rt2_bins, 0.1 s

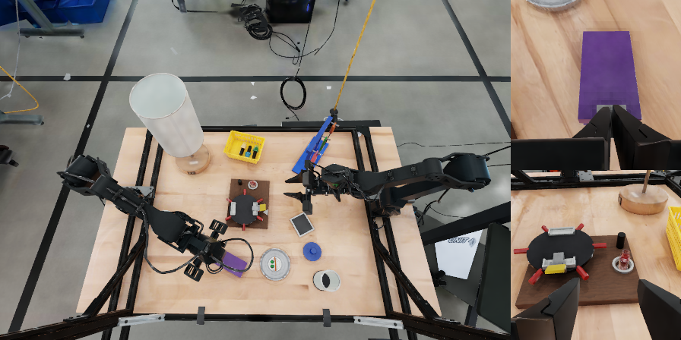R 43 -99 133, 11 90 -43, 99 -12 1, 39. L -179 135 94, -19 -37 -91, -90 44 0, 0. Camera -253 6 932, 41 1 -91, 1 -100 -1

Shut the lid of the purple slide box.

0 128 128 128 128 128 128 127 129 130 125 128 128 128 255
